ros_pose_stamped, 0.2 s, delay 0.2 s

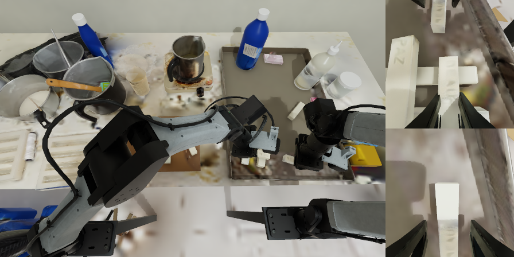R 179 -378 31, -9 -19 -98, -93 37 1, 49. L 214 -226 41, -21 -61 -76, -94 33 0, 21. Camera 53 -4 599, 42 -3 -91, -6 -100 0
right_pose: {position: {x: 0.1786, y: -0.3775, z: 0.0308}, orientation: {x: 0.557, y: -0.824, z: 0.054, w: 0.090}}
right_gripper: {position: 0.0488}
left_pose: {position: {x: 0.2144, y: -0.2261, z: 0.0413}, orientation: {x: 0.544, y: -0.765, z: 0.201, w: 0.280}}
left_gripper: {position: 0.0209}

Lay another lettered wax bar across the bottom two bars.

right_pose: {position: {x: 0.1809, y: -0.3785, z: 0.0204}, orientation: {x: 0.558, y: -0.823, z: 0.059, w: 0.085}}
right_gripper: {position: 0.0067}
left_pose: {position: {x: 0.2150, y: -0.2268, z: 0.0417}, orientation: {x: 0.543, y: -0.765, z: 0.203, w: 0.280}}
left_gripper: {position: 0.0397}
